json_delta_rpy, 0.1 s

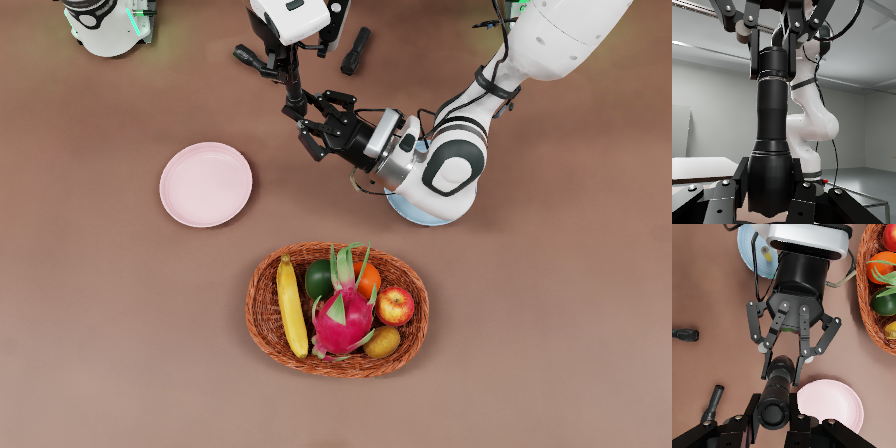R 363 -52 366, -4 1 -100, 97 -25 -4, 27. L 361 -51 270, -43 -84 34, -89 46 0, 38. Camera 856 33 1050, -33 -2 -94, 0 100 -2

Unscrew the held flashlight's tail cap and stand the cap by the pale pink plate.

{"right": {"rotation": {"roll": 0.2, "pitch": -0.1, "yaw": 7.0}, "grip": 0.00}, "left": {"grip": 0.00}}
